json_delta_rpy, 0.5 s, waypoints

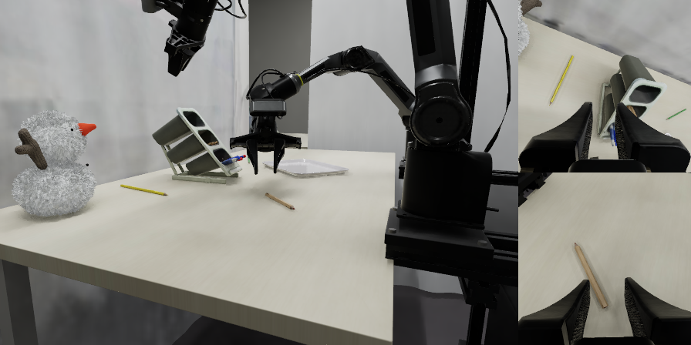R 312 127 69, -30 70 -65, 92 39 -1, 34. L 490 187 281, 62 -29 -73, 13 -88 46, 24. Camera 43 771 181, 40 -90 -18, -91 -40 0

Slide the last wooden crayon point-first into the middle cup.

{"right": {"position": {"x": -8.3, "y": 3.7, "z": -5.1}, "rotation": {"roll": 1.4, "pitch": -0.6, "yaw": 3.1}, "grip": 0.35}, "left": {"position": {"x": 0.0, "y": 0.0, "z": -0.1}}}
